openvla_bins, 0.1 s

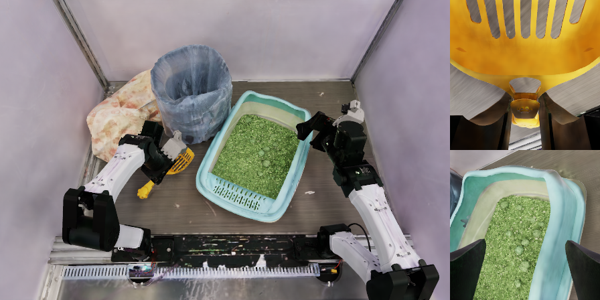R 276 -63 867, -10 -63 77, 90 28 35, 87. L -241 98 969, 10 35 93, 72 62 -31, 26. Camera 978, 0 -49 -87

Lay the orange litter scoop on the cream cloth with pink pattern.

128 128 128 128 128 128 255 128 135 132 121 127 131 0
